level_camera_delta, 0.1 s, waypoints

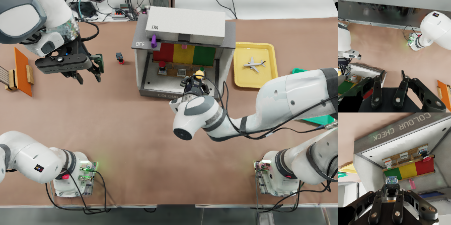R 123 777 460, 24 40 88, -92 -19 34, 35. L -274 550 323, 2 98 -18, -99 0 -15, 52. Camera 1042, -1 94 35, 100 1 0

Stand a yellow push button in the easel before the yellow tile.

R447551537496483483465 L500500500501499500499
